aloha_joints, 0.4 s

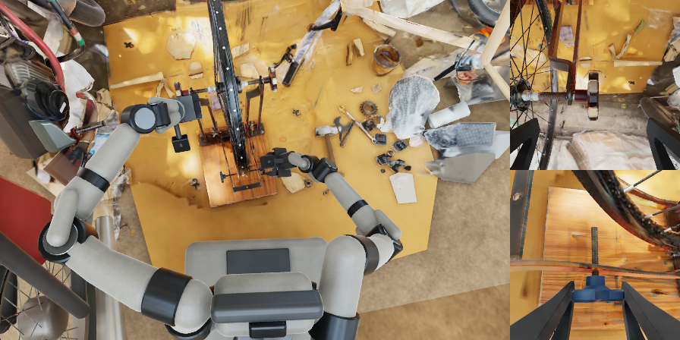R joints -17 38 -36 -93 -7 -4 -57, 445 -28 149, 2 73 -68, 97 16 20, 38. L joints -75 60 -59 -101 -49 -39 -54, 523 223 446, 52 8 -85, -17 99 -1, 89. Camera 23 24 1359, 32 -2 -95, -2 -100 1
[-1.307, 1.052, -1.033, -1.759, -0.859, -0.684, -0.948, 0.99, -0.298, 0.661, -0.637, -1.630, -0.123, -0.077, -0.995, 0.43]

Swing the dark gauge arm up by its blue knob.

[-1.307, 1.052, -1.033, -1.759, -0.859, -0.684, -0.948, 1.00, -0.434, 0.550, -0.634, -1.512, 0.016, 0.163, -1.270, 0.31]
